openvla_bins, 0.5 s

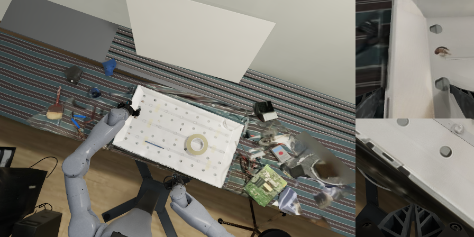R -4 351 1350, -3 -27 96, 97 -25 -4, 0. L -287 -74 1419, 19 -32 93, 93 37 -6, 78. Camera 1415, 0 -13 -99

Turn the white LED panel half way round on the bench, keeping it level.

128 127 129 128 128 128 0 130 128 125 128 129 129 128
